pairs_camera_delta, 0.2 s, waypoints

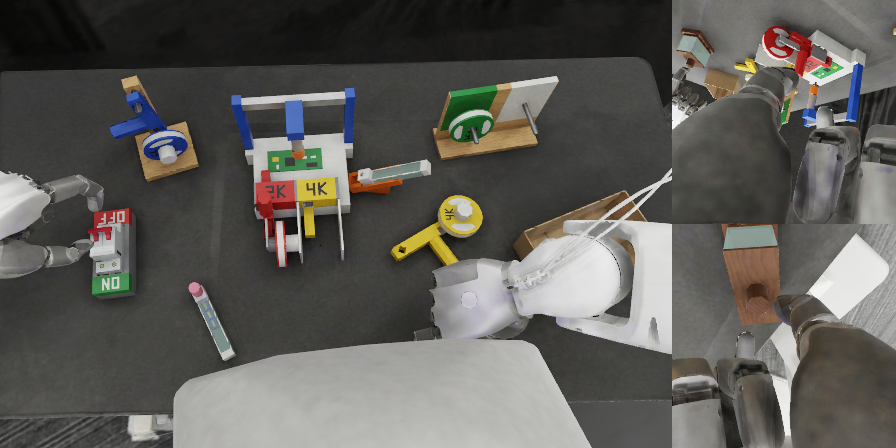R 149 143 730, -1 37 93, 99 14 -5, 31, tips -41 -73 200, -38 -111 197, -16 -72 106, 1 -77 95, 21 -84 84. L -291 2 657, 37 16 91, 14 -98 12, 33, tips -46 74 198, -44 116 198, -17 71 106, 1 78 96, 18 81 87. Camera 840, 0 -37 -93

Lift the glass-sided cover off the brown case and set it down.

R: position x=+0 y=+5 z=+14 rotation rx=+0.0 ry=+0.0 rz=-0.1 grip=+3 thumb thumb_x=+0 thumb_y=-1 thumb_z=+0 index index_x=+0 index_y=+0 index_z=+0 little little_x=+0 little_y=+0 little_z=+0 | L: rotation rx=+0.0 ry=-0.1 rz=+0.0 grip=+2 thumb thumb_x=+0 thumb_y=+1 thumb_z=+0 index index_x=+0 index_y=+0 index_z=+0
